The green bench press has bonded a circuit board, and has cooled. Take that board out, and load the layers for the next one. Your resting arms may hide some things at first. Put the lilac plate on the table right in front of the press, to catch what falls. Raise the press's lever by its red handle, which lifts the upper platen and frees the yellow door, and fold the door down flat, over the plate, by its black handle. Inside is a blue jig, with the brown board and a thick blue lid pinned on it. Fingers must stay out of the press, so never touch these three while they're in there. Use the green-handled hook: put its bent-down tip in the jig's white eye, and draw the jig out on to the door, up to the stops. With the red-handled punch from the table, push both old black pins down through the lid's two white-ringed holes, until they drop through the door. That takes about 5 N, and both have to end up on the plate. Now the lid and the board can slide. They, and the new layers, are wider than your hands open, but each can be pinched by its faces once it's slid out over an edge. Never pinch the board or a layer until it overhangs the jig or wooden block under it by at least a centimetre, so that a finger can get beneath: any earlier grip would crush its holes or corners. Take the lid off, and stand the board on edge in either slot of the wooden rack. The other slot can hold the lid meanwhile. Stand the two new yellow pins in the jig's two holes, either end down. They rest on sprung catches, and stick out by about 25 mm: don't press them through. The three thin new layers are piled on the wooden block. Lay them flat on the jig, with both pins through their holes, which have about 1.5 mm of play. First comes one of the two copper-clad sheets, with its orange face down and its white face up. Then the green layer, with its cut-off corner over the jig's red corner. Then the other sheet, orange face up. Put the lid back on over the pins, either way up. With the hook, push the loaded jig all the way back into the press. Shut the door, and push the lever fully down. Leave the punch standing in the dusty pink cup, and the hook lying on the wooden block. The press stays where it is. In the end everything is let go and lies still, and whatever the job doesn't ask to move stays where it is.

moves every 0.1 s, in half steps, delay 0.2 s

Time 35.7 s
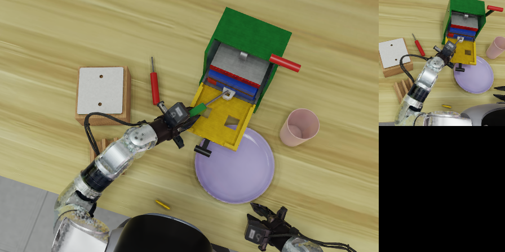C575 R533730265452570552483551416025e541696198 L504719318572547551443499582017e440702265

R492506500499494498500 L469500434497520499490
R495498506 L469500434497520499490
R494496506 L469500434497520499490
R495496506 L469498434497520499490
R497496505 L475496441497516499490
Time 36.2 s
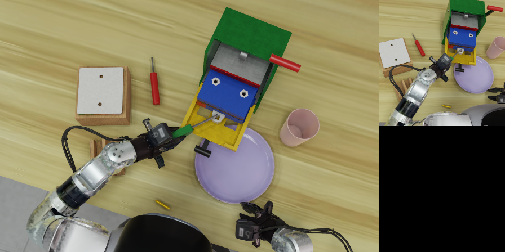C575 R530736265452575545497550413025e542698202 L496720306578547541454499589017e429698256

R497498505 L479496446497514499490
R497498503 L486496456497508497490
L491498463499506498490
L497498476
L499500484
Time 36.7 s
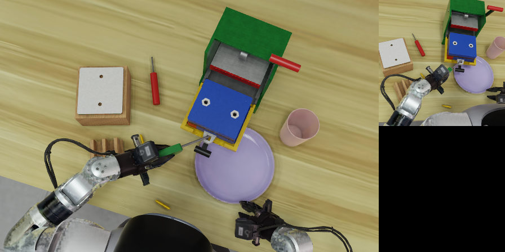C575 R530735266451575545498550414025e543698202 L491720296581547534461500592017e422694248

L500502487
L498504488
L498504488
L498504488494502500490
L500504487
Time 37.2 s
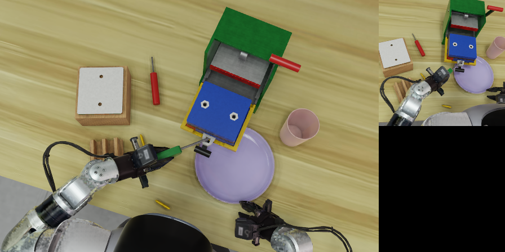C575 R530735266451575545497550414025e542698202 L490719295582546534462498592017e422693246

L501504489
L501504491
L501504491
R499504503 L502504493
R497506503 L503504495
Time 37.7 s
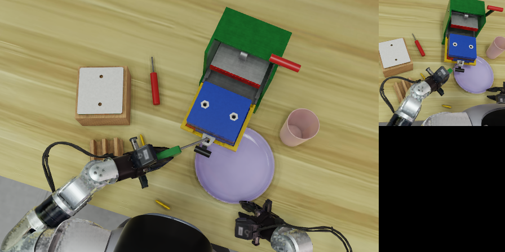C575 R530735266451574545497551414025e542699202 L490719295581546535462498592017e422693246

R492516509 L504500499
R489526512 L506496505
R486532515 L503482503
R483536514 L501468502
R490526507 L501474502
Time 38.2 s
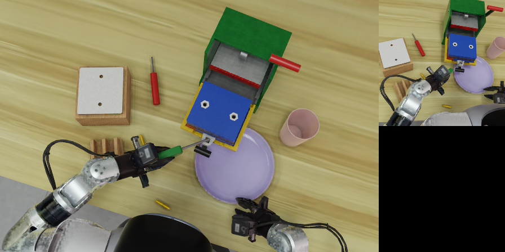C575 R528737268450573546497552414025e541700204 L491718295582547532463500593017e422693248

R496516501 L499486504
R501508497 L491492505
R502506499 L486490502
R502506499499502498475 L470484492506500500490
R501506497499502498475 L459478488509500501490
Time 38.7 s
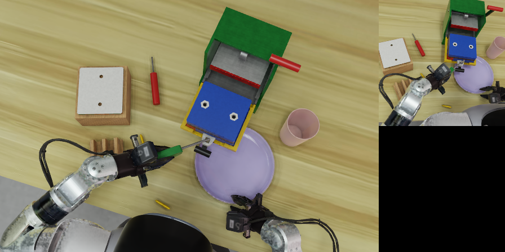C575 R526740270450574545497551414025e540701206 L490715294582548531464502593017e421692248

R501504497499502498489 L455498484518492503490
R501502497499500498494 L460518487524482503490e492474427
R501502497497500499494 L466544485525466501490e513490412
R501502497497500499494 L470558484520454496490
R498496501 L474562483514444490490
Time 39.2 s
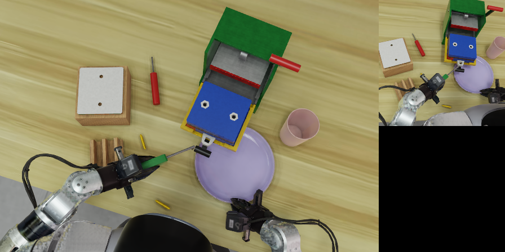C575 R526741270451574546497551414006e540702206 L481718288578547542455493589017e420687234

R495490506 L476564482509444487490
R485488519 L482560483503444482490
R474486531 L483560480500444481490
R465490542 L490554482497460484490
R460492546 L495550485497476490490
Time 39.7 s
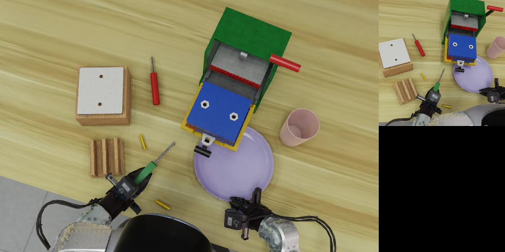C575 R524740272452575545497550413006e539702207 L476730286558537573423495564017e429690219

R458494548 L499544490499490496490
R458496547 L501542491499494498490
R459500544 L501530489
R462502541 L503516489
R470508532503498501495 L503506491497500499522
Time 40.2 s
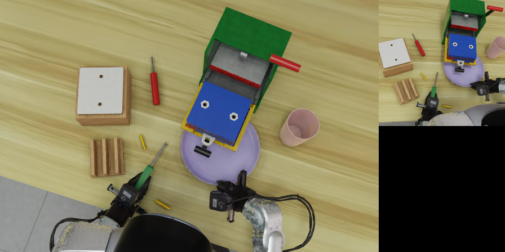C575 R516739281452575545497550413006e535706215 L475739285549533581414499552017e436694217

R476514524 L504504492497500499522
R485510513 L504504492496500499518
R491506505 L503506491
R494500502 L502506493
R496500501 L501502496
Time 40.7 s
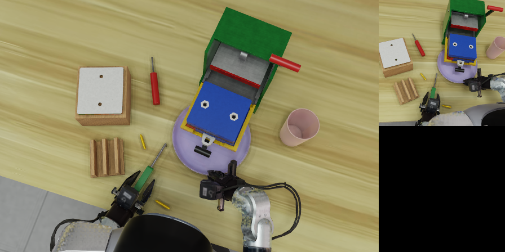C575 R512741287452574546496551414006e533708220 L475740285549533581414500552038e436695218

R496500501
R494500502
R496500501
hold
hold
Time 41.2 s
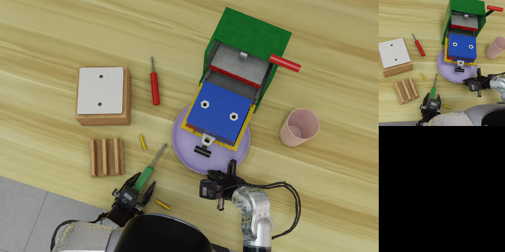C575 R512741287452574546496551414006e533708220 L475740284549534580414500552038e436694217

hold
R497500499501500502518 L497494497
R499500498500500500518 L495488491
R500498500501500502514 L487474479
R501496502 L481464472
R504492499 L480450481515514508500
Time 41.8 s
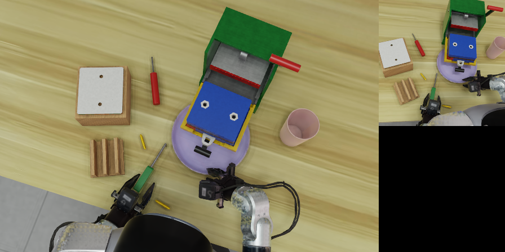C575 R511741287451575545497550414023e533708220 L474739282549535580414501552038e435692216

R507486496 L480440498528526515500
R517472486 L486444521535540527500
R525462480502500499500 L492452536533544534500
R538450467502518512509 L498462549529546541500
R547442456501536525509 L500470554525544547500
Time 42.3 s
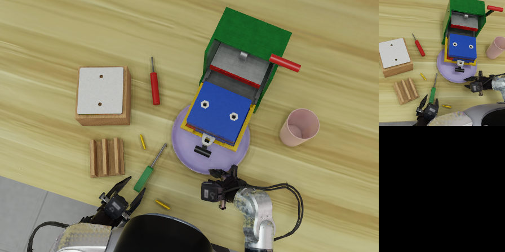C575 R513739285451575545497550414023e533707218 L470729281559531575425484565038e428686216

R556438451502550535512 L502476560524542551500
R563436453505554536508 L502480562522542552500
R565436453507554537505e489466424 L502486562521540554500
R567436452508554539500e488462428 L501488563521540554500
R569438452509554541500 L501492563521538554500
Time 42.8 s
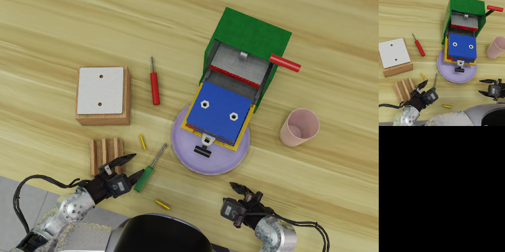C575 R523728274453565559462545419039e530704204 L472724292571542557464451580038e419685230

R571440451507554542500 L500496561519536555500
R574442448507554542500 L500500561519536555500
R576444447504554541500 L499504559520536557500
R578446447502554539500 L496510560518536557500
R579448444502554539500 L496514560518534557500
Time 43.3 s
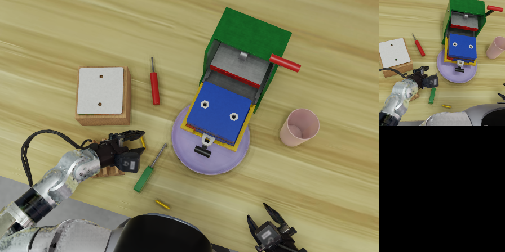C575 R538717263463550578422529445039e526696192 L475722304566562542514435575038e416683250

R584448440500556540500e498460465 L496516560518532559500
R587448437499558538500e504456465 L496518560518532559500
R562466458498540526500 L492520561519532561500
R533482479499520511500 L492522563521532561500
R514496490499508503500 L492524563521532561500
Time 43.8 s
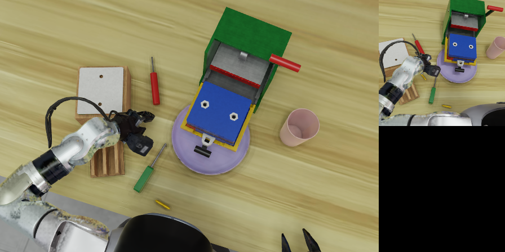C575 R555705251485541590402502483039e524689186 L477725317544583534564444553038e423683270

R510498491 L494524563521530562500
R508500491 L493524565521528562500
R508500491 L492522568523528562500
R506500494 L490522570524526564500
R503500497 L491522572526524565500
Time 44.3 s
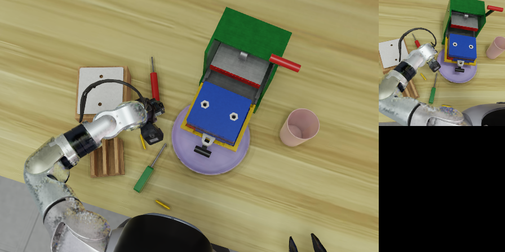C575 R557705250487541590401500485039e524688185 L479732326518591537592471528038e434683281

L488508556519512542500
L483494539513502521500
L487482527508498504500
L499476523508498500500
L503474524508498498500
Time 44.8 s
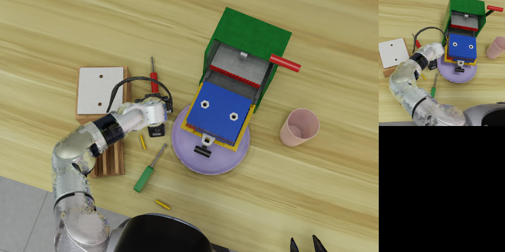C575 R557705249488541590401500486039e524688185 L478739333494590544599501512038e446684287

L503474524510496497500
L501480518507496496500
L502486512
L502492508
L503496503
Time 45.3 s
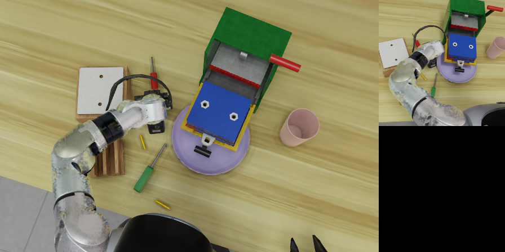C575 R557705249488541590401500486039e524688185 L478737335494588546599500513038e446683288

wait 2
L501502502
L501508504
L499518511
L496528514
L493536517
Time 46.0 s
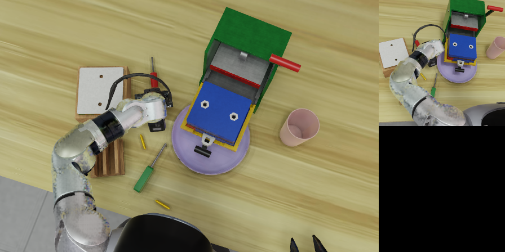C575 R557705249488541590401500486039e524688185 L479736336495588547599499513038e447683288

L493538519
L491526513
L489514505
L494506500
L495504497
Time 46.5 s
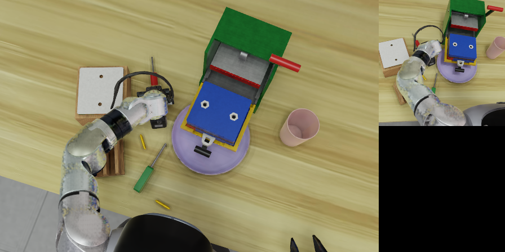C575 R557705249488541590401500486039e524688185 L479742340495588548599498513038e451684288

L497504497499502503462
L499502498499502503462
L499502498499500503477
L497502499498500501484
L499502498500500500484
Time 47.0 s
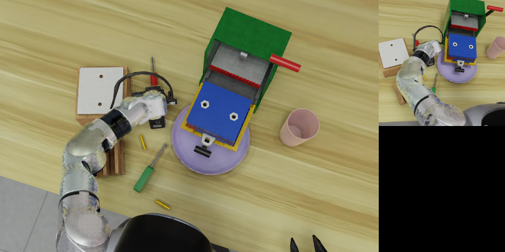C575 R557705249488541590401500486039e524688185 L478743340494588547599499513018e451684288

L499500498500500500484
hold
hold
hold
hold
L500492500
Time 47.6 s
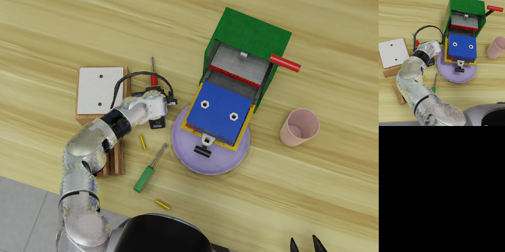C575 R557705249488541590401500486039e524688185 L478743339495588547599499512018e451684288

L500484500
L502462499499500498490
L506442498498498494490
L516422491490490474490
L527414479481482453490
L540410473476478443490
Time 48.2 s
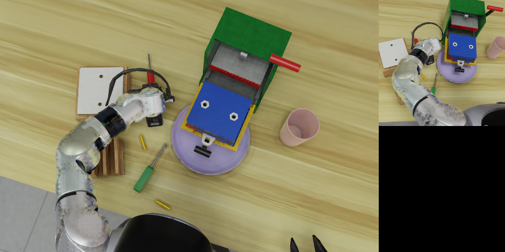C575 R557705249488541590401500486039e524688185 L477736339494588546599499515018e448682289

L547412471473476441490
L552412471470474442490
L549414474468472443490
L549414476466472444490
L550412478466472444490
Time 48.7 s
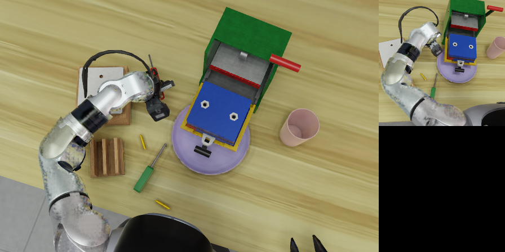C575 R557705249488541590401500486039e524688185 L484717333523593529586466539018e441677288

L550412480464474446490
L550412480463474447490
L551414482461474449490e502478508
L548416481459472450490e500476508
L548424481458474452490
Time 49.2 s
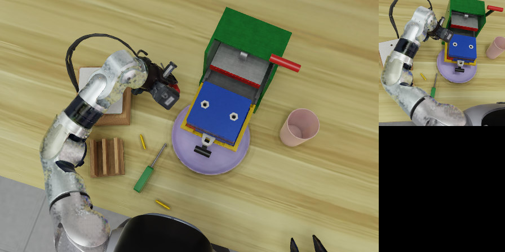C575 R557705249488541590401500486039e524688185 L493702329550585514561454564018e441676289

L550432478454474453490
L547428483455472455490
L546430486453472458490
L542440487451472463490e511488507
L538448488450472465490e510490505
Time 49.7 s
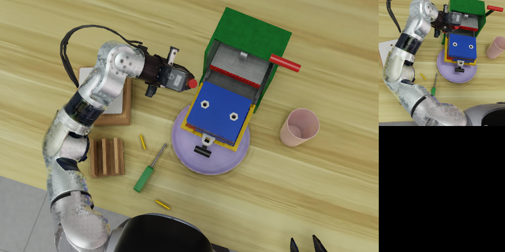C575 R557705249488541590401500486039e524688185 L503688326574567502530464588018e443674290

L529474487447474472490
L525494486446476475490
L515516493466484483490
L508532498485492492490
L503520501
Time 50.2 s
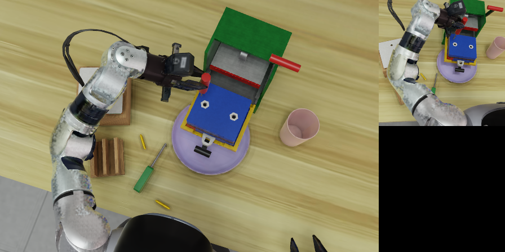C575 R557705249488541590401500486039e524688185 L510684323587549496504500600018e446675291

L504502501
L504494501
L504494499
L504494499
L502494499
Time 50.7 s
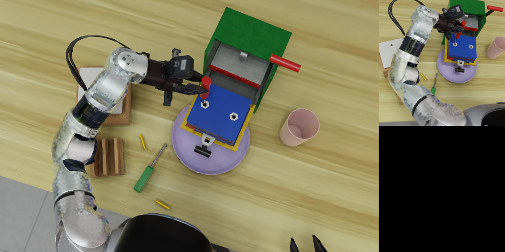C575 R557705249488541590401500486039e524688185 L510687323587549497503501600018e446677290

L503494501
L501496502
hold
hold
hold
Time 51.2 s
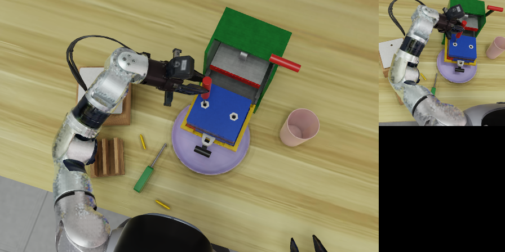C575 R557705249488541590401500486039e524688185 L510686323588548497503500600018e446677290

hold
L499500498500500500507
L501502496
L500506494
L501510491
L501512496
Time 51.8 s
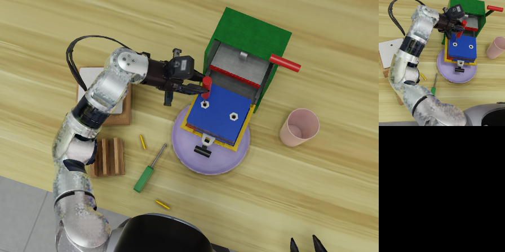C575 R557705249488541590401500486039e524688185 L510686323588548497503500600018e446678290

L503514501
L503510501
L501516502
L501520497
L501518497
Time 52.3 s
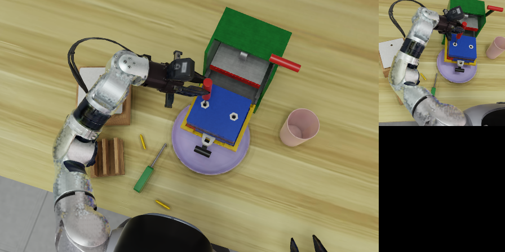C575 R557705249488541590401500486039e524688185 L511688322588547497504500600018e446679289

L501518497
L499524498
L499528498
L498532501
L497532499
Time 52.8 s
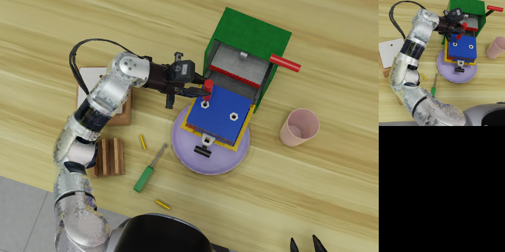C575 R557705249488541590401500486039e524688185 L511689322589546497504498600018e446680289

L497530499
L499526498
L499526498
L499526498
L499526498
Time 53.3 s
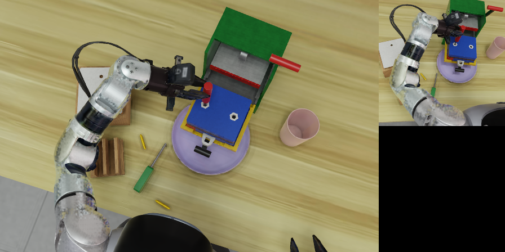C575 R557705249488541590401500486039e524688185 L511693323588547497504499600018e446682288

L499526498
L499526498
L497530499
L496536499
L496538499495496506500
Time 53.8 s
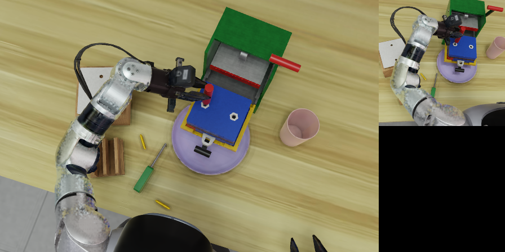C575 R557705249488541590401500486039e524688185 L512695322589545496505498600018e446683288

L496522499
L497512499
L499508498
L499508498
L499506498
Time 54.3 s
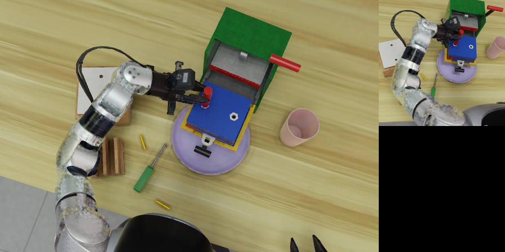C575 R557705249488541590401500486039e524688185 L511699322588547497503500600018e446685287

L499504498
L499504498
hold
hold
hold
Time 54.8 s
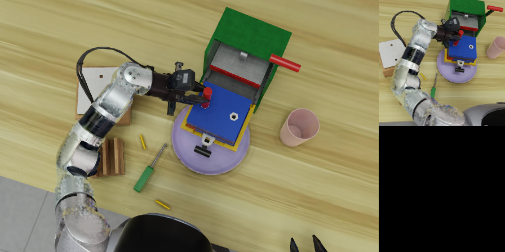C575 R557705249488541590401500486039e524688185 L511700322588547497503500600018e446685287

L500492500
L500486500
L498464501
L498446501
L500430500
L502426499
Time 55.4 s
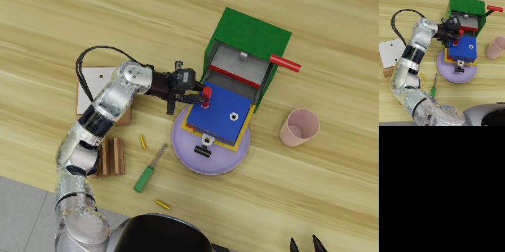C575 R557705249488541590401500486039e524688185 L511698322587549497503500600018e446683287

L501448497
L501474497
L505484496
L509478495
L527474487
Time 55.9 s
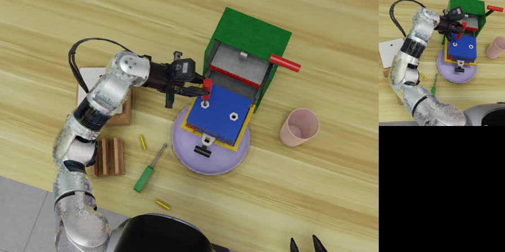C575 R557705249488541590401500486039e524688185 L511688322587549498502501600018e446678290

L542474481
L552482478
L548490479
L540494481
L526494488
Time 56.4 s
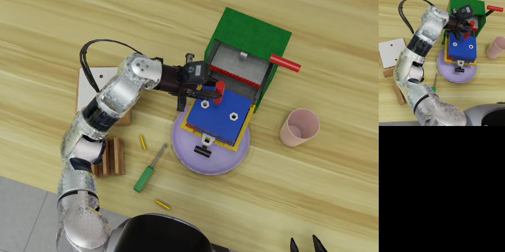C575 R557705249488541590401500486039e524688185 L518685319588548497503500600018e450678291

L522496491
L522498491
L522500491
L519500492
L519498492
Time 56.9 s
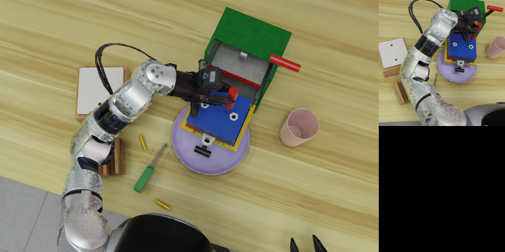C575 R557705249488541590401500486039e524688185 L524686317588548497503501600018e454679291

L519498492
L517500493
L513498496
L508496498
L504494499
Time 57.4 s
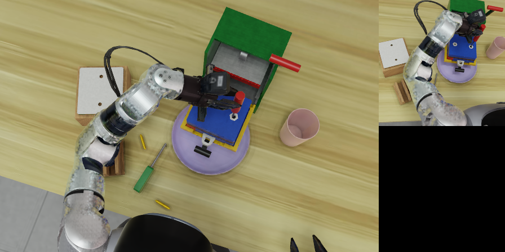C575 R557705249488541590401500486039e524688185 L526687315588548497503501600018e456680291

L504494499
L504494501
L504494501
L503496501
hold
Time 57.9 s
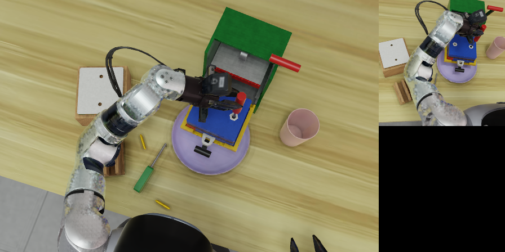C575 R557705249488541590401500486039e524688185 L527687315588548497503501600018e456680291

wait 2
L499500498
L499502498
L497506497
L495512497
L498514501
